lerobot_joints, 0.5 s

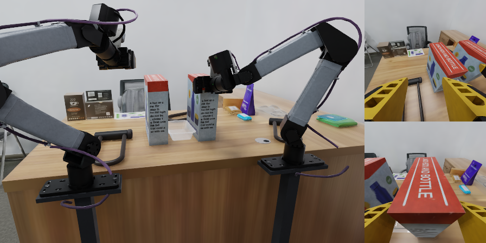R joints 58 70 38 10 55 17, 287 -125 235, 98 3 -21, 3 -100 0, 92. L joints -43 41 54 -35 -27 -13, 235 213 326, 91 -23 -34, -23 -97 4, 57. Camera -604 174 372, 93 -20 -30, -21 -98 0
{"right_j1.pos": 58.2, "right_j2.pos": 69.5, "right_j3.pos": 38.0, "right_j4.pos": 10.4, "right_j5.pos": 54.9, "right_j6.pos": 17.3, "right_grip.pos": 99, "left_j1.pos": -43.5, "left_j2.pos": 41.4, "left_j3.pos": 53.9, "left_j4.pos": -35.2, "left_j5.pos": -27.1, "left_j6.pos": -12.9, "left_grip.pos": 61}

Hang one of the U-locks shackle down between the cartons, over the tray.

{"right_j1.pos": 61.5, "right_j2.pos": 64.2, "right_j3.pos": 49.3, "right_j4.pos": -6.9, "right_j5.pos": 58.9, "right_j6.pos": 20.1, "right_grip.pos": 100, "left_j1.pos": -26.1, "left_j2.pos": 55.6, "left_j3.pos": 61.4, "left_j4.pos": -46.6, "left_j5.pos": -2.5, "left_j6.pos": 9.8, "left_grip.pos": 61}
